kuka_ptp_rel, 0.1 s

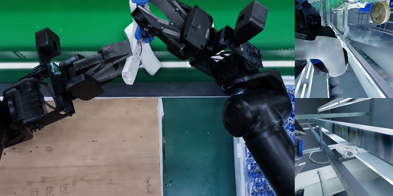R joints -17 -16 26 -84 -49 -10 48, 511 -13 290, 36 82 44, 93 -31 -18, 43. L joints -13 15 -10 -77 111 67 -18, 441 15 232, 30 -89 34, -3 34 94, 40. Camera 145 -5 841, 33 -2 -94, -1 -100 1

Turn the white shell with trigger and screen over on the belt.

R: PTP_REL {A1 0.16, A2 -0.15, A3 -0.08, A4 -0.23, A5 -0.10, A6 0.05, A7 0.06}
R: GRIP(21.2)
L: PTP_REL {A1 -0.01, A2 0.20, A3 -0.09, A4 0.01, A5 0.11, A6 0.00, A7 -0.12}
L: GRIP(62.7)
